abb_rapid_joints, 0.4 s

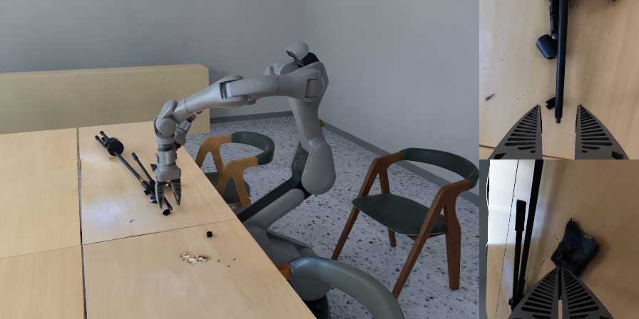R joints -58 -61 -6 -61 137 -62 -28, 419 -410 50, 54 45 -71, -54 -46 -70, 2. L joints -25 17 120 -68 -55 55 -45, 428 118 47, 0 0 -100, -95 -30 0, 66. Base. Camera 491 1762 831, -20 -92 -34, -98 21 0
T_ROB_R: MoveAbsJ [-58.2,-60.8,-6.5,-61.0,136.6,-61.5,-28.3], vmax, fine, tool0;
T_ROB_R: g_MoveTo 1.9;
T_ROB_L: MoveAbsJ [-24.8,16.8,119.7,-67.5,-55.0,54.8,-45.5], vmax, fine, tool0;
T_ROB_L: g_MoveTo 66.5;
Set_base [0.0,0.0,0.0];

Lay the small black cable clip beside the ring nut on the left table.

T_ROB_R: MoveAbsJ [-58.1,-60.7,-8.4,-60.7,134.8,-60.3,-25.1], vmax, fine, tool0;
T_ROB_R: g_MoveTo 21.7;
T_ROB_L: MoveAbsJ [-22.4,16.0,119.7,-65.4,-54.6,53.7,-44.6], vmax, fine, tool0;
T_ROB_L: g_MoveTo 66.9;
Set_base [0.0,-0.2,0.0];
